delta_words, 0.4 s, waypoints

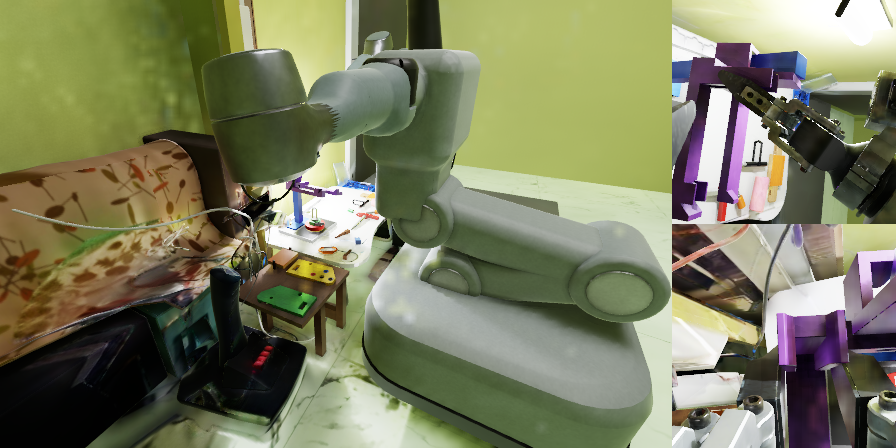R -144 354 1012, -54 84 5, 50 27 82, 22. L -156 238 925, -9 47 88, 15 -87 48, 101. Camera 567, 0 46 89, 100 1 0

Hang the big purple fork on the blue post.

R right 2 down 9 away 4 tipaway 8 tipright 5 close 22 L right 0 tipaway 0 open 1
